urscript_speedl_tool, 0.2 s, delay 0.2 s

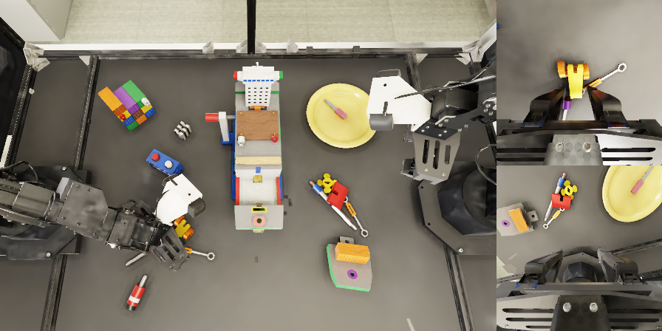R 278 501 188, -1 100 0, 28 1 96, 63. L -167 667 53, 14 99 0, 70 -11 -70, 38. Camera 684, -1 95 32, 100 1 0

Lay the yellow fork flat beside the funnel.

speedl(in_tool([0.000, 0.000, 0.000, 0.00, 0.00, 0.00]), a=5) # right
rq_move(1) # right
speedl(in_tool([0.000, 0.000, 0.000, 0.05, 0.00, 0.01]), a=5) # left
rq_move(255) # left
